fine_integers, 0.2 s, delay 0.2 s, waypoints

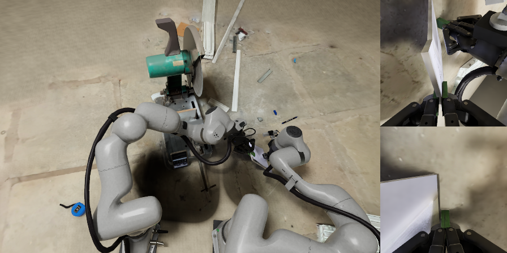R 420 -446 13, 0 0 -100, 32 -95 0, 0. L 386 -313 136, -35 -71 -61, 12 -68 72, 8. Camera -87 -2 1233, 48 2 -87, 8 -100 2
42048,-44574,1316,30995,5114,50,6,38582,-31347,13598,22706,-447,-4689,764

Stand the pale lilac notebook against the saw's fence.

42055,-44624,4746,30989,5316,-70,41,38702,-30285,16520,22768,-445,-4704,5
